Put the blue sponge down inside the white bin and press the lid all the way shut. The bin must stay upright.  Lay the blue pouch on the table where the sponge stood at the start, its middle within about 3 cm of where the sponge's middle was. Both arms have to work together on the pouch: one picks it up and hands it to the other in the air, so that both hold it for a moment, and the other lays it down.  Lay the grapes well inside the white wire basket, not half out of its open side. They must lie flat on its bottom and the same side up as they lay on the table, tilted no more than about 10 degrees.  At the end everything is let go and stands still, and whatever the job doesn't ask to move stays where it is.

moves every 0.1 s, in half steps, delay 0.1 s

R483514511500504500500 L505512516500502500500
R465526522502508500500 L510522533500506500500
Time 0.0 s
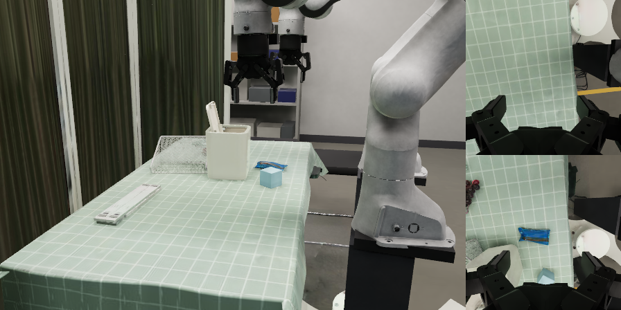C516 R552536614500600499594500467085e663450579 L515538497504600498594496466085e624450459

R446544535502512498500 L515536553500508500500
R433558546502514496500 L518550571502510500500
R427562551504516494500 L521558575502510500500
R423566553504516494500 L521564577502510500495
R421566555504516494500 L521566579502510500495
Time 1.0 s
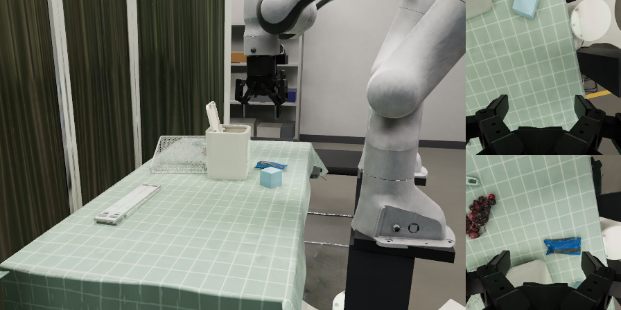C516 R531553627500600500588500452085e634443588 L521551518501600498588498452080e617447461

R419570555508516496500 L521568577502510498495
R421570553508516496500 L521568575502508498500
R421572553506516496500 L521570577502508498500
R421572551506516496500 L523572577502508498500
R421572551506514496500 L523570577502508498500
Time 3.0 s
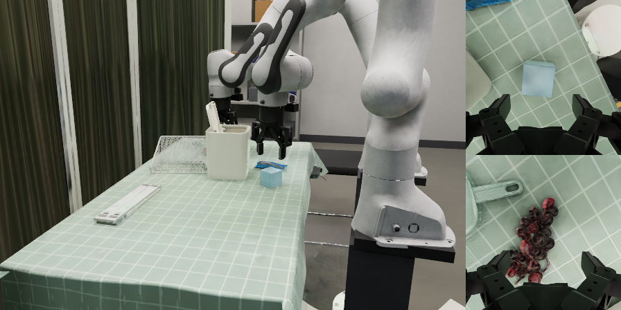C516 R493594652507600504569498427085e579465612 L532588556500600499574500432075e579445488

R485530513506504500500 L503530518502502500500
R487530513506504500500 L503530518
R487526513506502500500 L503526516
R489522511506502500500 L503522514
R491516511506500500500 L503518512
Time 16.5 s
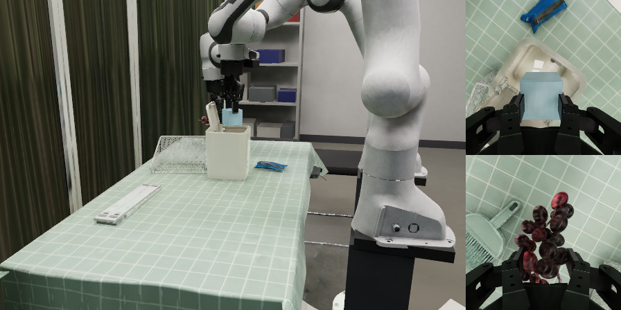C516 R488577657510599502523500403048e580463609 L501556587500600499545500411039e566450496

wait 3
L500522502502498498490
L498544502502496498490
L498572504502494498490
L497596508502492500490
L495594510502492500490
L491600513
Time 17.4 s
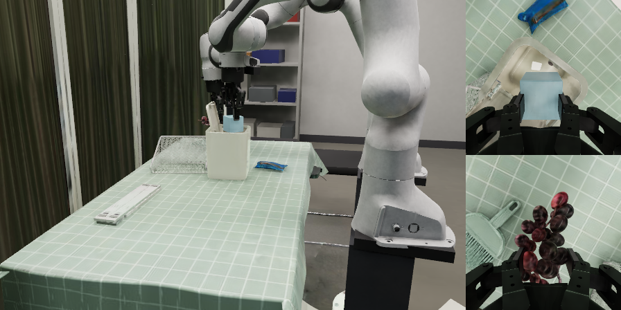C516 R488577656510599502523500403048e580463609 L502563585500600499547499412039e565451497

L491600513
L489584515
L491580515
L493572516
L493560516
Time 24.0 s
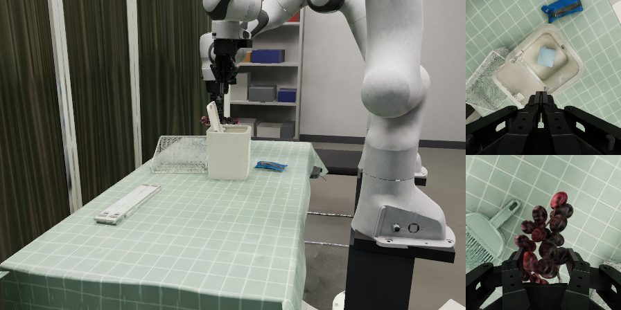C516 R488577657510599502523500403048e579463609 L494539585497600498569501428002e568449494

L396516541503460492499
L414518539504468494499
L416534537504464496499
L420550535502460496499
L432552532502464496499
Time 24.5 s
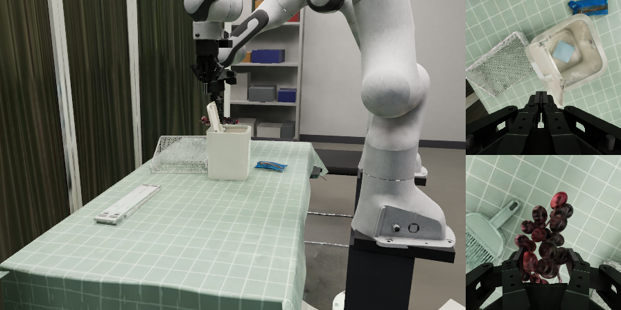C516 R488577657510599502523500403048e579463609 L480541587499600500582500443002e559455499

L462568526500466498499
L493580522500468500499
L505566522500474502499
L533542516502482504499
L555520507502488504499
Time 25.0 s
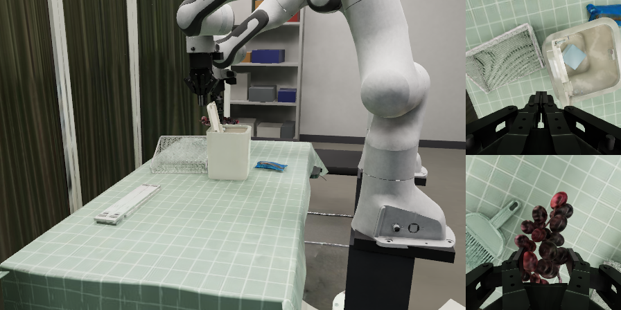C516 R488577657510599502523500403048e579463609 L477551589502600498591497459002e554459502

L574508499502492504499
L592504490502494504499
L574504491504494504499
L574520491506494504499
L574534491506494502499
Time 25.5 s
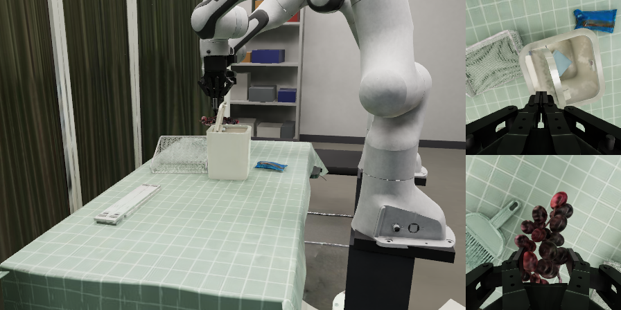C516 R488577657510599502523500403048e579463609 L489553588501600497592498460002e560455500

L562536494506494502499
L560546496506492500499
L554548499506492500499
L548544501508492500499
L538544504508494500499
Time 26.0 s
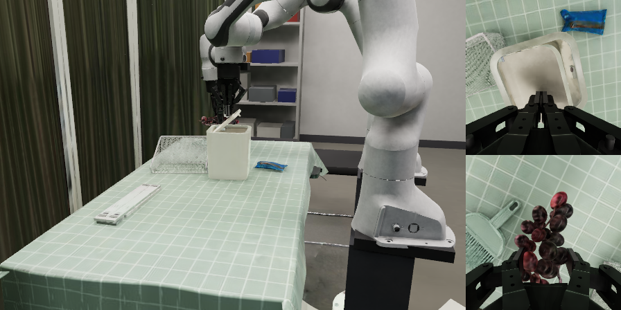C516 R488577657510599502523500403048e579463609 L499559586500600497592498460002e565452498

L528540504508494500499
L520536507506492500499
L515530509506492500499
L511526509506492500499
L509526511506494500499
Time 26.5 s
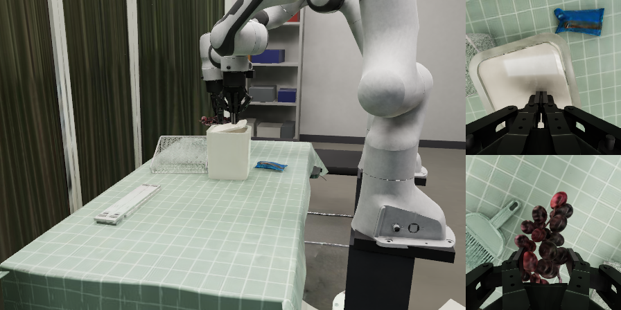C516 R488577657510599502523500403048e579463609 L503565585500600497592499460002e565451498

L507528512506494500499
L507532512506494500499
L507534514506494500499
L505530514504494500499
L503526514504494500499
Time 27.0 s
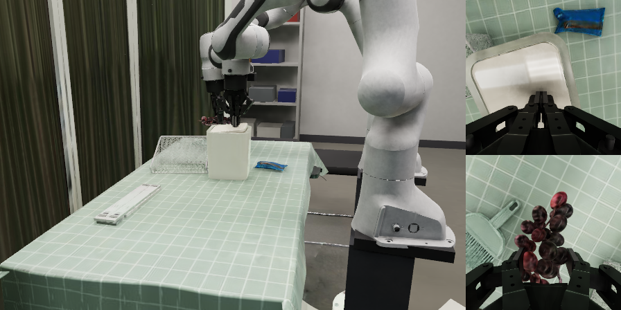C516 R488577657510599502523500403048e579463609 L504567584500600498592499460002e565451498

L503522516504494500499
L501520516504494500499
L501520516504494500499
L501520516504494500499
L501518516504496500499
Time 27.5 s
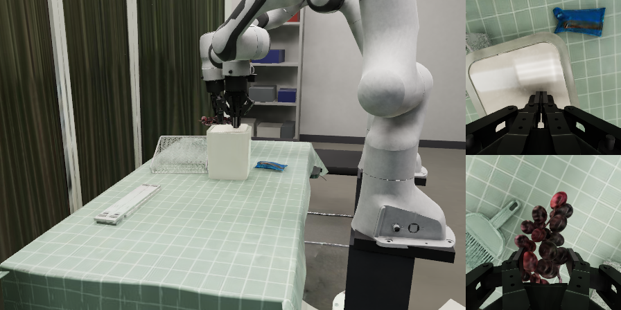C516 R488577657510599502523500403048e579463609 L505568584500600498592499461002e565452498

L499514514
L497508510
L496506506
L496506506
L496504504
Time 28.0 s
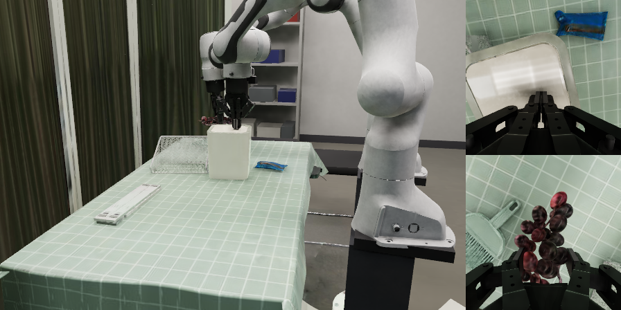C516 R488577657510599502523500403048e579463609 L505570586500600499593500462002e565452499

R485494481504502500490 L498482498510502493514
R470486462506502500490 L500460492517504491511
R454480441510504499490 L504442470525508486531
R443478423512504499490 L507428443529512486523
R439478420512504499490 L509422423531512486519
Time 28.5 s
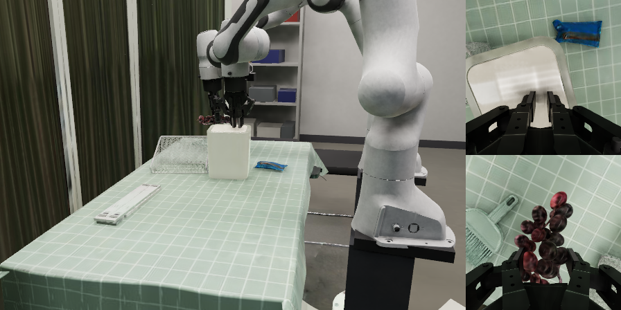C516 R484575652510599504522502402048e579463607 L506567586505600506592498462020e566451497

R439482420512504499490 L516424409531514486533
R439486424512504499490 L524432402533514488525
R441488425514504499490 L530440398531516488523
R441490425514506499490 L536448396531516486534
R439492424514506499490 L537452393531516486525
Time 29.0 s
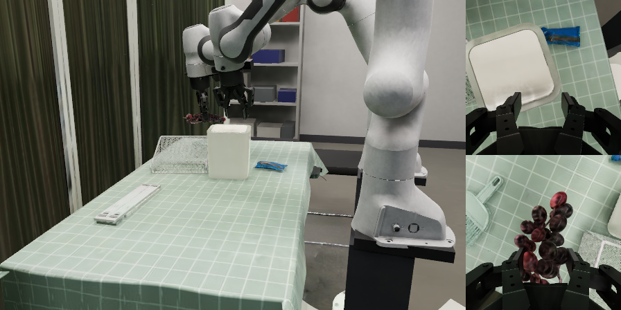C516 R474571636510599511520509402048e575465601 L506558573515596525590497456054e575445486

R439492422514506499490 L538454395533516484517
R439496422514504501490 L538458399535516484509
R439498422514504501490 L538460403535518486500
R439500420514504501490 L538460407535518486500
R443508419514504499490 L535464424531516488500
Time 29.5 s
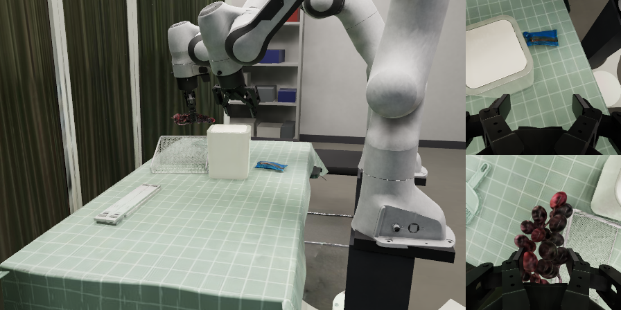C516 R464569621511598519517517403048e570469594 L509555554526588540587496451075e584443477

R445516417514504499490 L532466440529514490500
R445522417514504499490 L529468454528512492500
R455536425514504501490 L524470472522510495500
R466544436512504501490 L521472487516508497500
R477546449510504501490 L518472497512508499500
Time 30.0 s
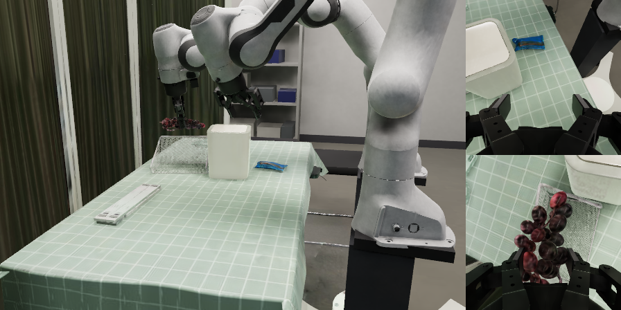C516 R456572606511596525515523404048e564476588 L512554543533581548585497447075e587443473

R484540463510504499490 L516472503512508499500
R486530475508502500490 L514472503512506499500
R493524482508502502490 L514472503510506499500
R495520488508502502490 L510476501508504502500
R500518492506500502490 L506482500506504502500
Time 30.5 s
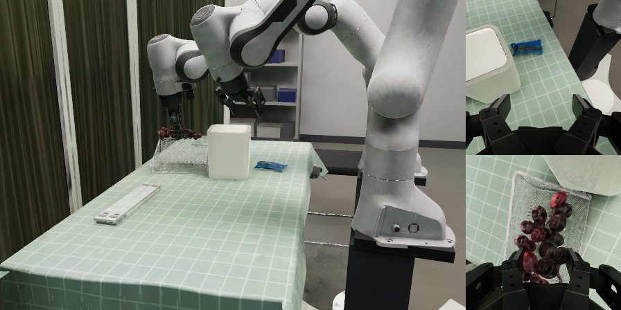C516 R455579599513595528513527405048e561481584 L514552544535580550583498445075e588442472

R500518494506500502490 L504492498
R502518494506500502490
R502520494506500504490 L502504500
R502518494506500504490 L500506502
R500514496504498504490 L498504502
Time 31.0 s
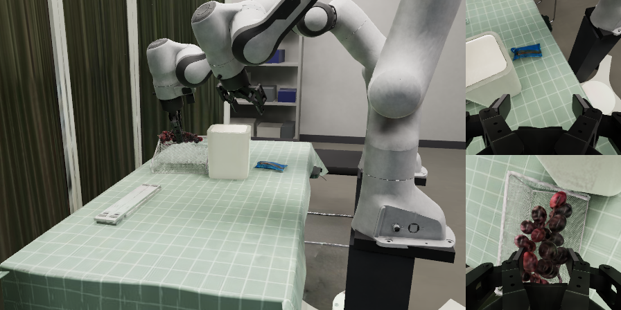C516 R455582598514594530512528405048e560482583 L514550543535579551583500444075e590442471

R500510498504498504490 L498502502
R498506498504498504490 L498502502
R498504500504498504490 L498502502
R498504498502498504490 L498502502
R498504498 L498502502
R498504496 L498502502
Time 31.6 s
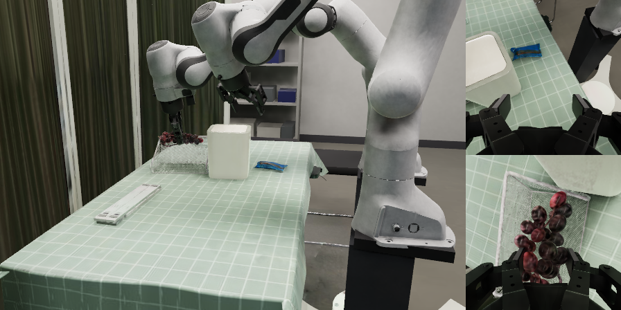C516 R456583598514594531512530405048e560483583 L515550543535579551583500444075e590442471

R500504496 L498502502
R502502498 L496502502
L496502502
L496502500
R502496500 L496502500
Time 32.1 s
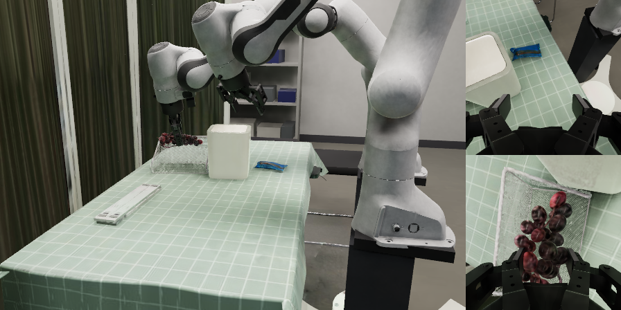C516 R455584598512594533513531406048e560483581 L515550543535579551583500444075e590442472

R502496498 L496502500
R502496496 L496500502
R502496496 L496500502
R502498496 L496500502
R504498496 L496500502
R504500496 L496500500
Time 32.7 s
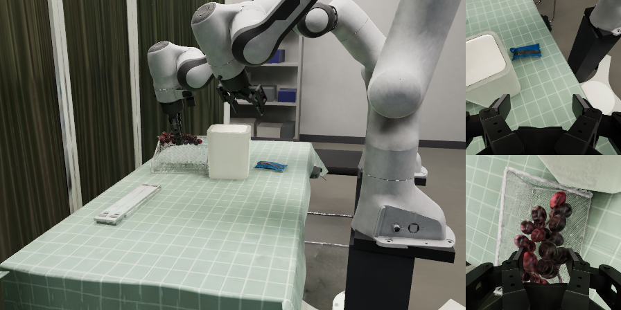C516 R455583598512594532513531406048e561483581 L515550543535579551583500444075e590442472

R504502498
hold
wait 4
R498524506
R499548512
R497572520
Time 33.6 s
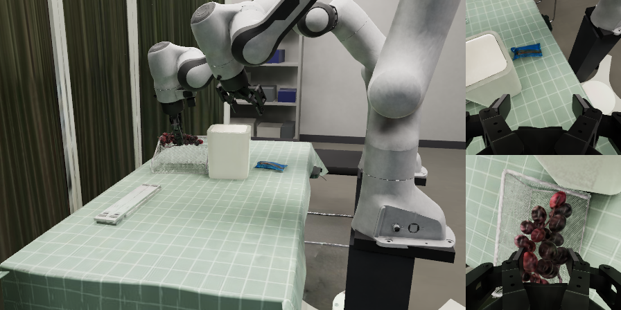C516 R456584598512594532512530406048e560483582 L514550544535579551583500444075e589442472

R494584524
R490586525
R487566519
R487554513
R485544509
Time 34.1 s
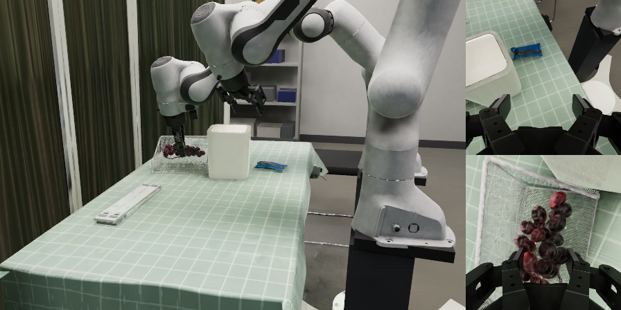C516 R457595601513594531513530405048e558486583 L514550544535579551583500444075e589442472

R484538505
R484538507
R484530507
R484530507
R484530505
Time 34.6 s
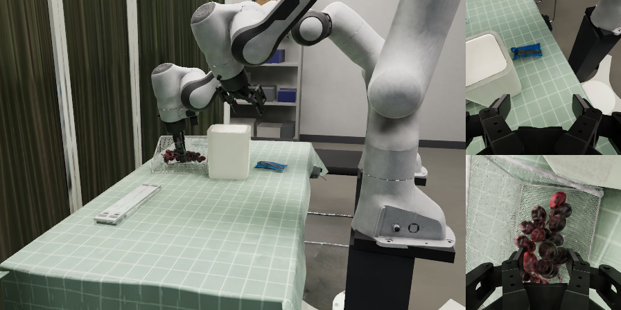C516 R457600601513594531513529405048e557489583 L514550544535579551583500444075e589442472

R482530505
R482534505
R482530505
R482524505
R482520505
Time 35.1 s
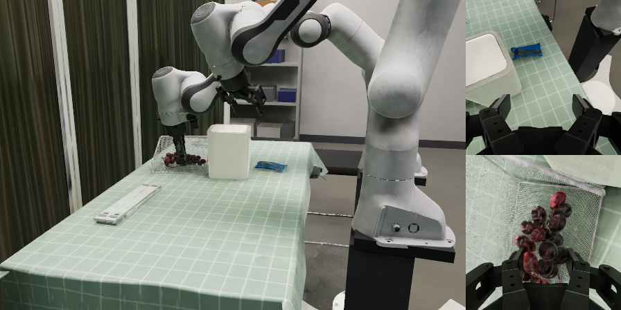C516 R458603601513594531514529405048e557490583 L514550544535579551583500444075e589442472

R480514505
R480514505
R480514505
R482512505
R486510505
R490506503
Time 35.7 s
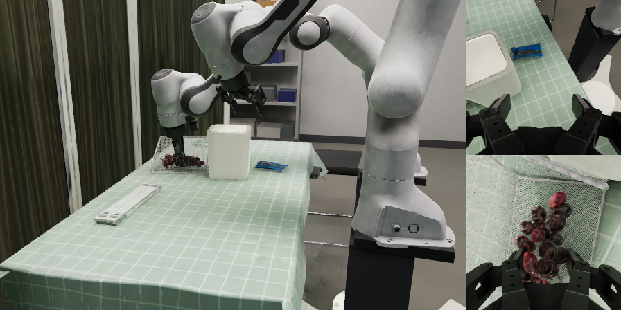C516 R456605602513594531513530405048e556492583 L514550544535579551583500444075e589442472

R496502500
hold
hold
R504500500
R504500500
R504500500502498500514
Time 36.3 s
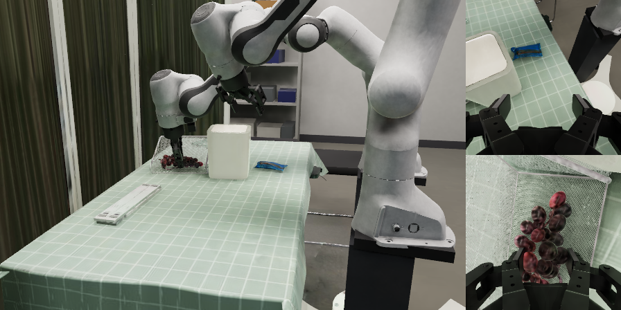C516 R455605602512594531512530405048e555493583 L514550543535579551583500444075e589442472

R504500500502498500514
R504500500502498500514
R504498500502498500505
R502496500
R502496500
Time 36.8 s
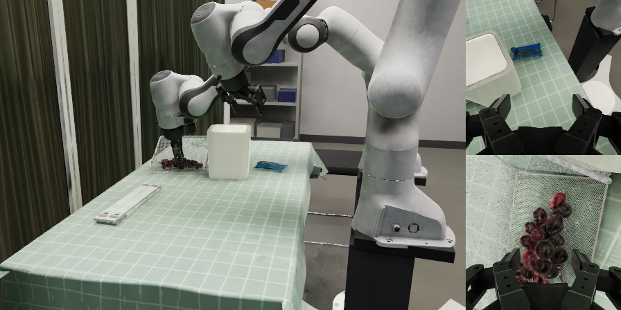C516 R455606602512594531513530405062e555493583 L514550543535579551583500444075e589442472

R502496502
R502496502
R502496504
R502498504
R502498502
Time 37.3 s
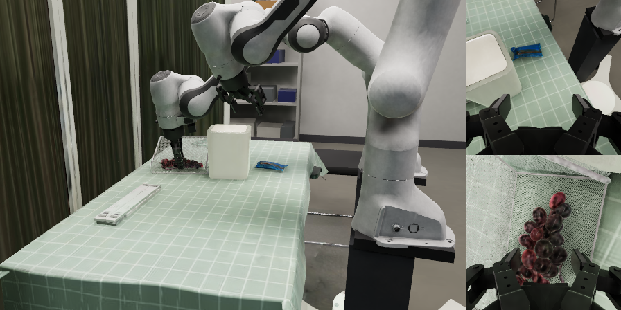C516 R455606602512594532513530406062e555493582 L514550543535579551583500444075e589442472

R504474500
R504448498
R504418496500500500500
R508396496500502500500
R522372497498506498500
R534358498496510498500
R556354499494514498500
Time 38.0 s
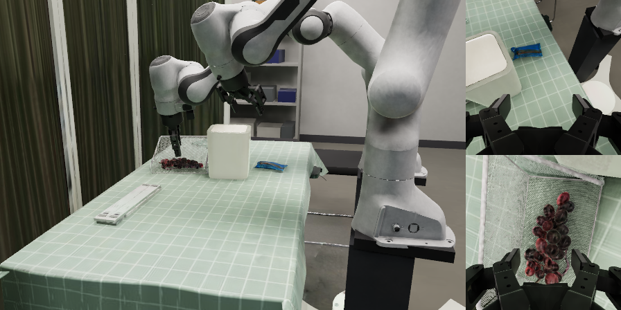C516 R453592601509594532511531406062e559486583 L514550543535579551583500444075e589442472

R576354497492516498500
R600366494490518499500
R620376491488520499500
R637392487486520501505
R651404485486520501505
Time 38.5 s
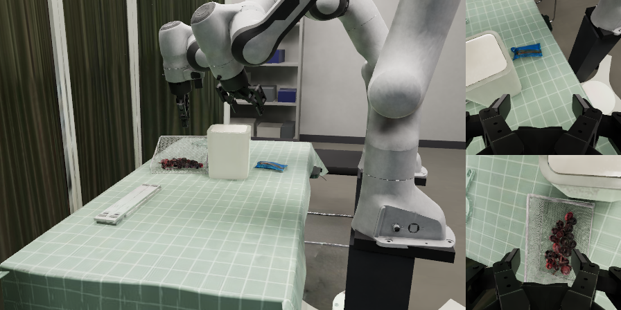C516 R462566603508595529503529404063e571469584 L514550543535579551583500444075e589442472

R649426485488518501500
R643444483488516501500
R631458484488514503500
R623472484490512505500
R617480487490512505500
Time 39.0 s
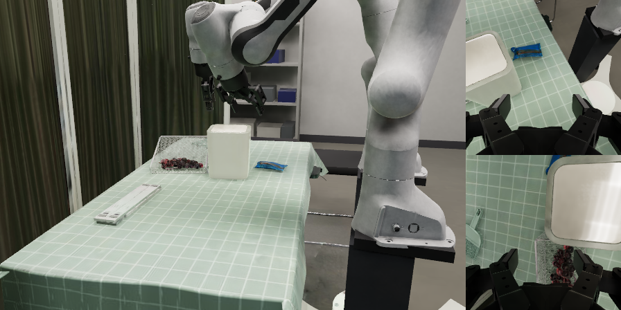C516 R485554603511596524494525403067e591453587 L514550543535579551583500444075e589442472

R615484487490512507500
R611492487490512507500
R610500489490512507500
R610506489492512506500
R606516489492512506500
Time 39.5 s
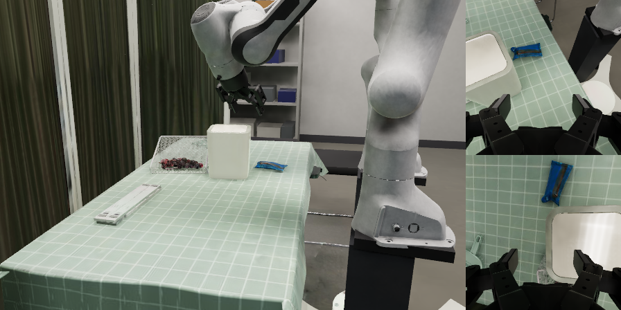C516 R504553602510597520487521403067e608446590 L514550543535579551583500444075e589442472

R602524492493512508500
R598530494493512508500
R590540496495512508500
R584548499495512508500
R578554501495512508500
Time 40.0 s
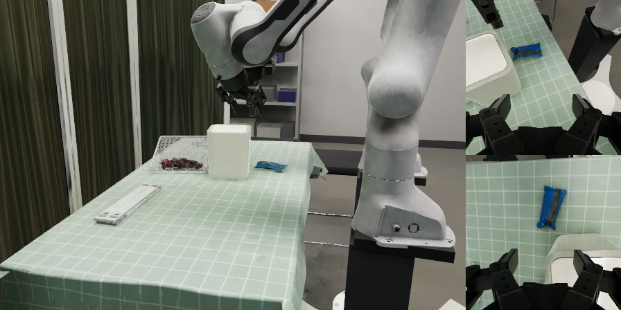C516 R522561601509598515480517404067e622443592 L514550543535579551583500444075e589442472

R566562504497512508500
R559568506497512508500
R551572507497512508500
R541576508496510506500
R533580508498510506500e465502486
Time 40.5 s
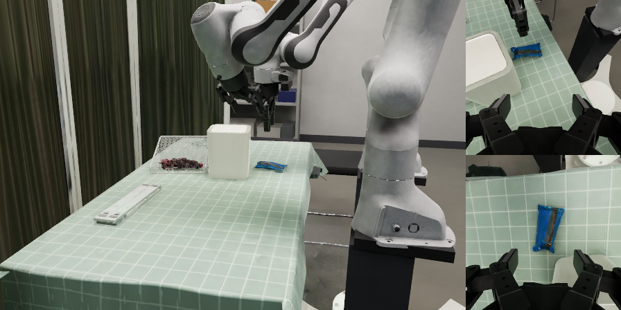C516 R535574600507599511473512405067e626443593 L514550543535579551583500444075e589442472

R523586511498512506500e445504487
R513588509498512504500
R504586506498512502500
R496576502498510502500
R490566501498508502500
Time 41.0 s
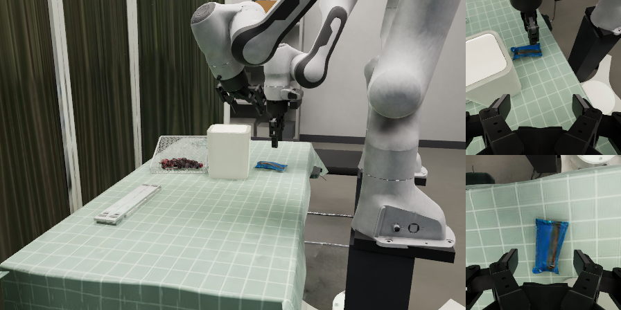C516 R542589601504600508467509406067e620443592 L514550543535579551583500444075e589442472

R486552501498506502500
R486542503498506500500
R484534503
R484530503500506500500
R482528501500506502500
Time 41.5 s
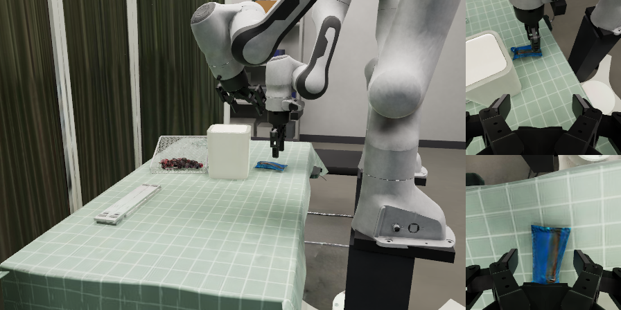C516 R543598601504600507465508407067e610445592 L514550543535579551583500444075e589442472

R482526501
R482526503
R484524503500504500500
R484518503
R482514505
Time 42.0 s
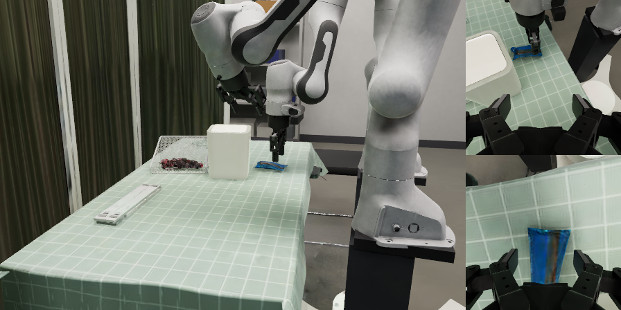C516 R543601600503600507463507407067e606446592 L514550543535579551583500444075e590442472

R480508505
R480506505
R480506505
R480504503
R480504503
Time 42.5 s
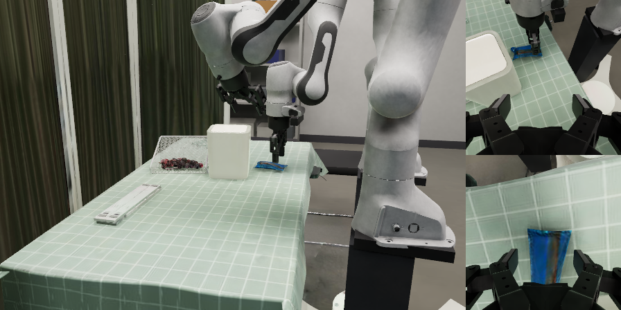C516 R543602600503600507462507408067e605447592 L514550543535579551583500444075e590442472

R484504501
R490504501
R496504500
hold
hold
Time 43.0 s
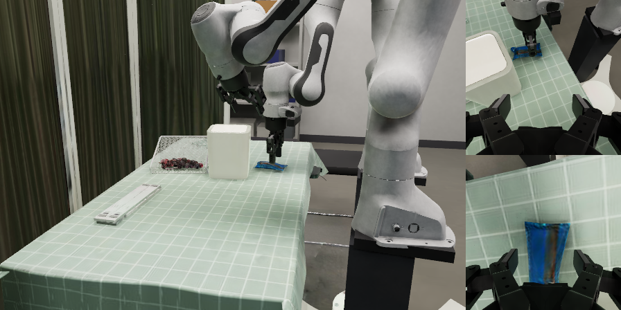C516 R540603601503600507462507408067e603447592 L514550543535579551583500444075e590442472

R504496500
R502496500
R502496500
R502496500
R502496500
R502496500
R502496500
R502496500
R502496500
R504496500
R504496500
R504498500
R506500500
R506500500
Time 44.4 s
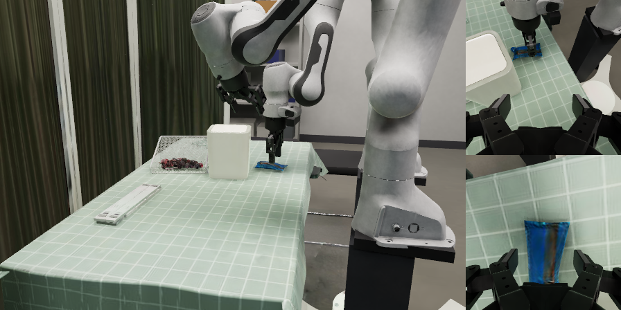C516 R540603601503600507462507408067e603447592 L514550543535579551583500444075e590442472

R506500500
hold
hold
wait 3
R500512500500500500508
R502522500500500500508
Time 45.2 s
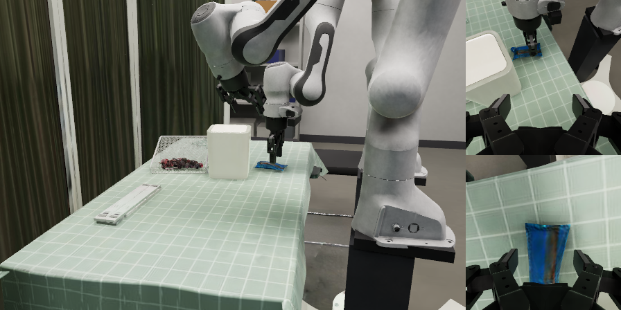C516 R541603601503600507462507408069e603447592 L514550543535579551583500444075e590442472

R502530500500500500505
R500534498
R496532500
R492532500e457518483
R490534501e454518477
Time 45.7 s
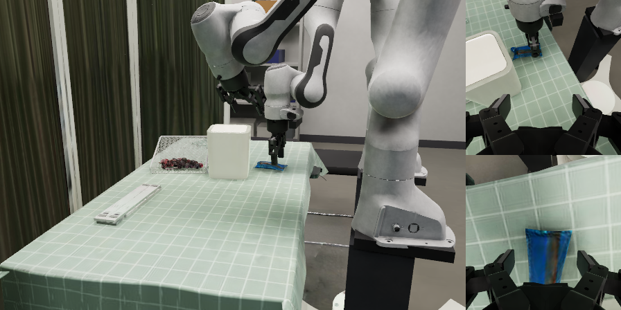C516 R542605600505600507462508408075e601448592 L514550543535579551583500444075e590442472

R488534499
R488536497
R488530501
R486524505
R486520507
